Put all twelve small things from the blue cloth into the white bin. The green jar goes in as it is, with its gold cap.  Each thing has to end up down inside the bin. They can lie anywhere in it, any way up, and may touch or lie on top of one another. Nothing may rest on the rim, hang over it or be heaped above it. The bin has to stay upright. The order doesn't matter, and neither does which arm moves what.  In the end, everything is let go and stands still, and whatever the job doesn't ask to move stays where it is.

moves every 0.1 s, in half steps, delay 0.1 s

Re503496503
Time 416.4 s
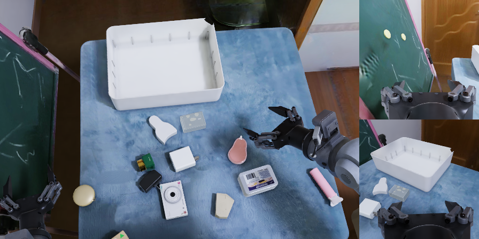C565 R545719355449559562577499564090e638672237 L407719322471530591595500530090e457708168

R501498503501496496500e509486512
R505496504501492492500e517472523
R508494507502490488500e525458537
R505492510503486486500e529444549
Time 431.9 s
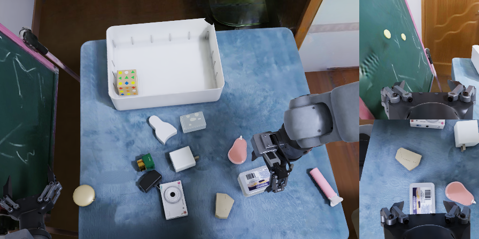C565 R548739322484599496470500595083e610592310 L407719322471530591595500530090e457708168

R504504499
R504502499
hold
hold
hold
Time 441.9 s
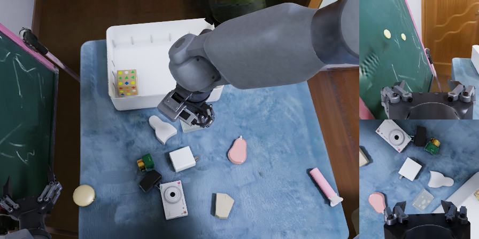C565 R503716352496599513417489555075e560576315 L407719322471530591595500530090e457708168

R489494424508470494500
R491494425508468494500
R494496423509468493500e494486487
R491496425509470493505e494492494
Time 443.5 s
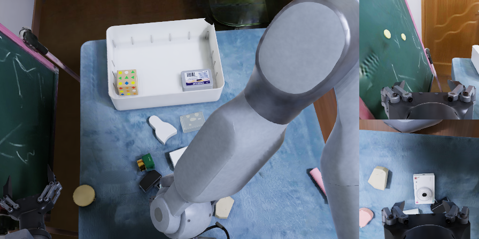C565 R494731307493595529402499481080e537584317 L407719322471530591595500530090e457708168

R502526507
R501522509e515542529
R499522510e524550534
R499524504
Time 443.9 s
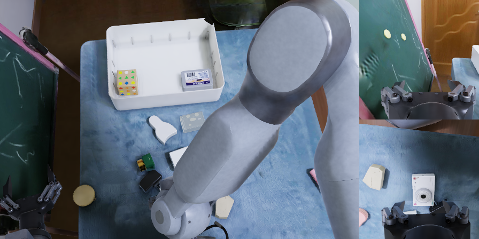C565 R495737308493595530402500480080e537591320 L407719322471530591595500530090e457708168

R496516505
R497514508e515532518
R499516508e520538522
R499516504
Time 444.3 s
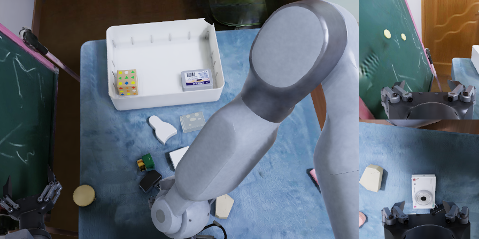C565 R494740309493595530402500480080e539597323 L407719322471530591595500530090e457708168

R496514505
R498508506
R501504504e515520512
Re516518510
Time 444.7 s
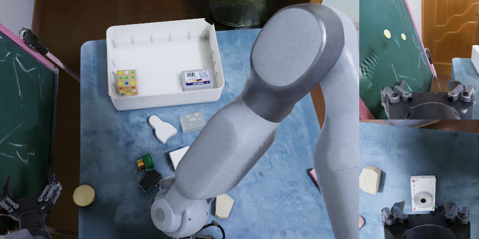C565 R494741310493595530402500479080e540600325 L407719322471530591595500530090e457708168

hold
hold
hold
hold
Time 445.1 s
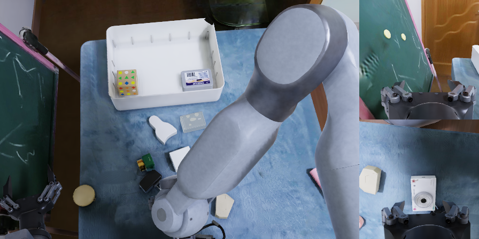C565 R494742310493595530402499480080e541603326 L407719322471530591595500530090e457708168

hold
R499514504
R498530506
R500538506
R500538511e509550516
R499530510501500498491e519550518
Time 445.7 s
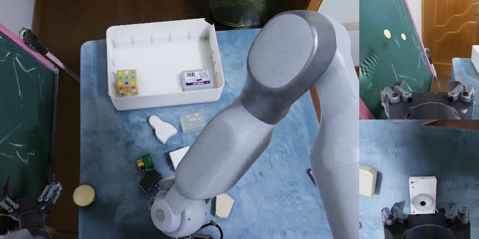C565 R493748312493595531402499479080e541607327 L407719322471530591595500530090e457708168

R501524503498500499491
R496510499497500501460
R500502500500500500460
R503500499500500500460e522524510
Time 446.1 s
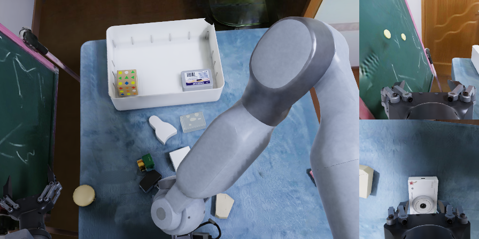C565 R493750312493595530402499479060e543612329 L407719322471530591595500530090e457708168

R503500497500500500460e528530510
R501492490498502499460
R499480485498500499460
R500458487
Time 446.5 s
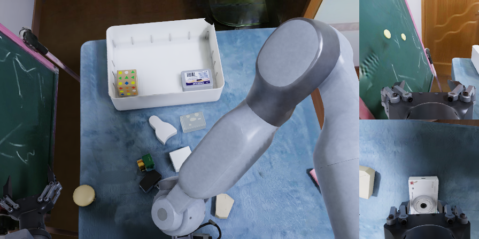C565 R493749311494595530402500480057e546614330 L407719322471530591595500530090e457708168

R504442484e537482503
R501460490e532494505
R498484495
R499496502
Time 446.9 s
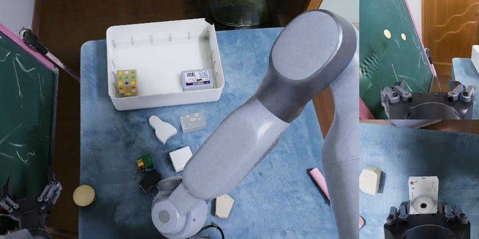C565 R494742309494595530402500480057e549611330 L407719322471530591595500530090e457708168

R499496504
R499496504
R499496504
hold
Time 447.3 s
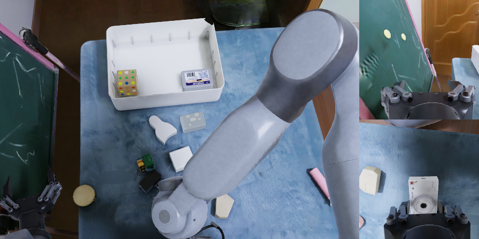C565 R494741309494595530402500480057e549611330 L407719322471530591595500530090e457708168

hold
hold
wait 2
R499476508
R498452516
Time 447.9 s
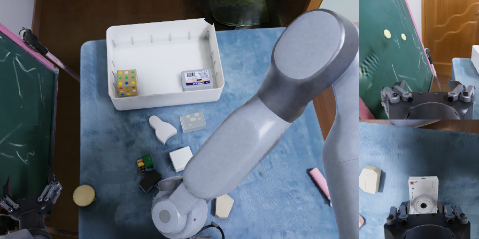C565 R494741309494595530402500479057e551610330 L407719322471530591595500530090e457708168

R491434554
R489432583500502500490
R488444593
R487460583
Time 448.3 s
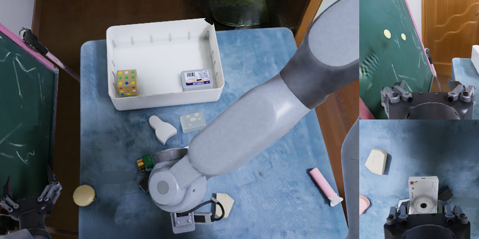C565 R493730320494596529402500479057e559602329 L407719322471530591595500530090e457708168

R491470573501504503490
R492472576
R492474576
R492476576502504501490
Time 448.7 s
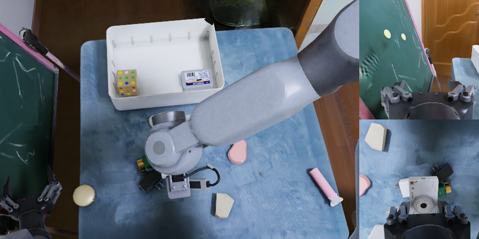C565 R491724334494595529402499480057e566599328 L407719322471530591595500530090e457708168

R494476576
R494476576
R494474576500504500490
R494476576
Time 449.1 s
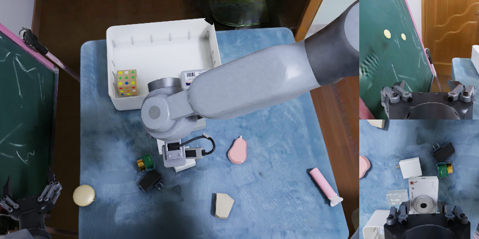C565 R489719349494595529402500482057e568597327 L407719322471530591595500530090e457708168

R493474578502506501490
R492474576e491488497
R492472576e487488495
R493474578
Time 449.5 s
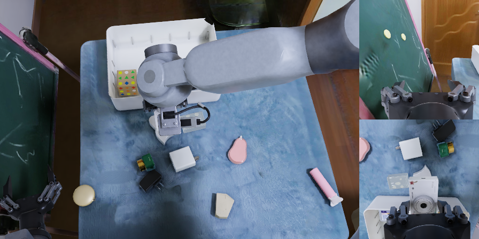C565 R488715361495595529401499484057e567597327 L407719322471530591595500530090e457708168

R495478579502504501490
R492480576
R493490574500504500490
R492496576
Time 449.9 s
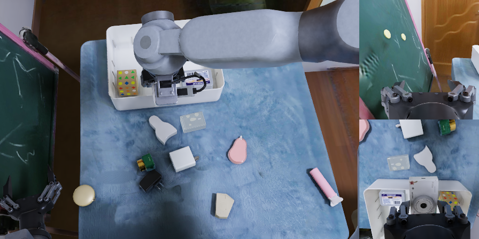C565 R487711376495595530401500485057e565597327 L407719322471530591595500530090e457708168

R493514574
R493526572502504501490
R496546558
R498558546
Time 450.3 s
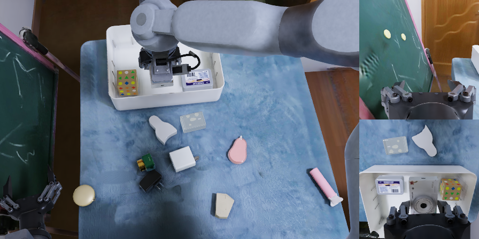C565 R485714390495595530401499486057e559603329 L407719322471530591595500530090e457708168

R503570529499504497490
R503572520
R500572511
R504572508
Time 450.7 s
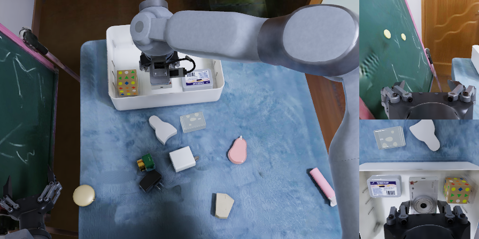C565 R484728395496595530401500488057e554611331 L407719322471530591595500530090e457708168

R503544503
R503538503
R500536506
R502542501
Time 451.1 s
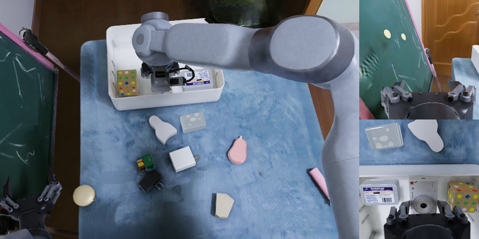C565 R484738395496595530401500488057e551618332 L407719322471530591595500530090e457708168

R502534501
R501526504
R501522503
R502518505
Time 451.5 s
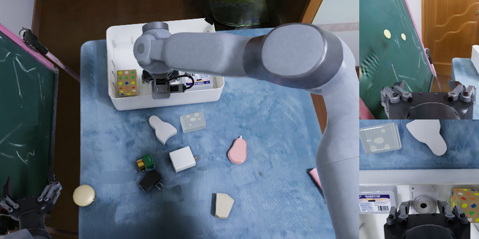C565 R485745395496595530401500488057e549622332 L407719322471530591595500530090e457708168

R501516504e504520501
R501516503e506520502
R498514499
R499512504
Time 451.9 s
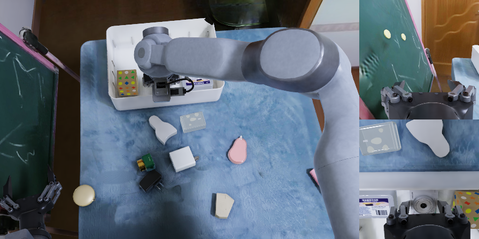C565 R485748395497595530401500488057e549625332 L407719322471530591595500530090e457708168

R499506504501502503515
R497502501502500501515
R500500500500500500513
R500500500500500500505
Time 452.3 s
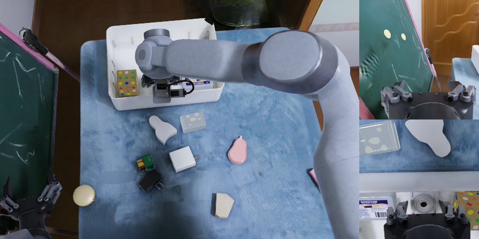C565 R485749395496595531401500489070e550626332 L407719322471530591595500530090e457708168

hold
hold
R498474493
R501450485
R501416473500496500500
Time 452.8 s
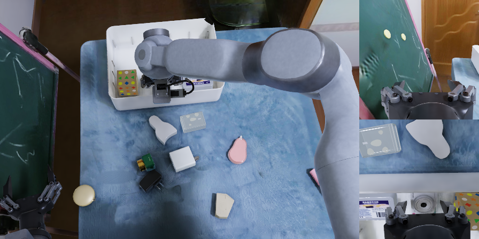C565 R485746394497595530401500489071e551624332 L407719322471530591595500530090e457708168

R503398456499492502500
R505400432501490503500
R514414414500488500500
R516452408498486499500
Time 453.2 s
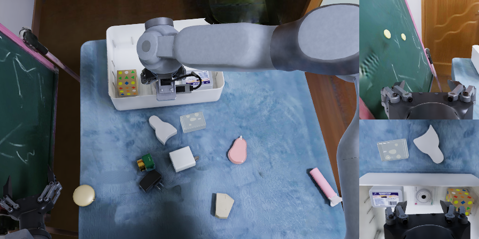C565 R488726382495595530401500483071e562609331 L407719322471530591595500530090e457708168

R514476420499490502500
R519500424500490500500
R522508427500490500500
R524520428498490499507
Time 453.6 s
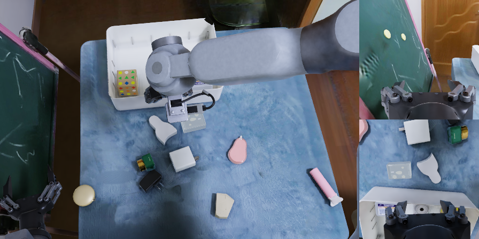C565 R490724369492595530403499477071e569603329 L407719322471530591595500530090e457708168

R522524432498492499507e512490496
R521528431499492497509e505492498
R522528433501492498505
R522532433500490500500
